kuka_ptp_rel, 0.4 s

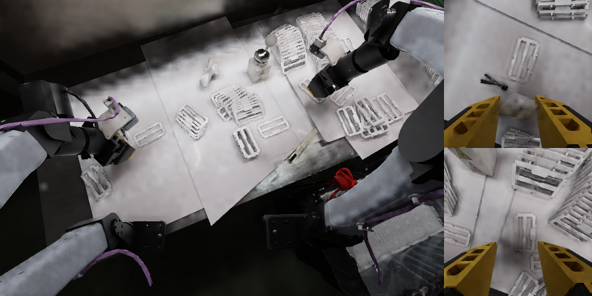R joints -17 112 81 -50 -17 -56, 391 -297 74, 23 24 -94, 65 -76 -4, 59. L joints 15 73 37 -40 16 56, 235 244 62, 29 -21 -93, -68 -73 -5, 47. Camera 55 -13 573, 29 -1 -96, -3 -100 0

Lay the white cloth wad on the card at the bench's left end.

R: PTP_REL {A1 -0.05, A2 -0.16, A3 -0.39, A4 0.47, A5 0.01, A6 0.19}
R: GRIP(58.5)
L: PTP_REL {A1 -1.47, A2 4.47, A3 -0.41, A4 2.27, A5 -4.06, A6 -2.28}
L: GRIP(41.9)
